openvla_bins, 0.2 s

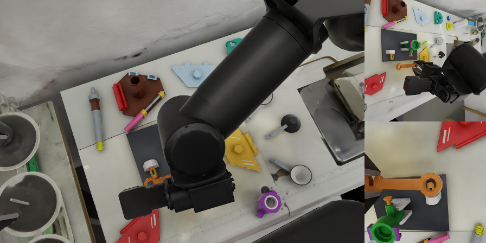R 17 107 688, -3 3 100, -28 -96 2, 23. L -231 79 464, 67 3 74, 31 89 -33, 107. Camera 799, 0 -35 -94

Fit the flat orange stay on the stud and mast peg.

122 106 119 146 109 85 1 128 128 128 128 128 128 255
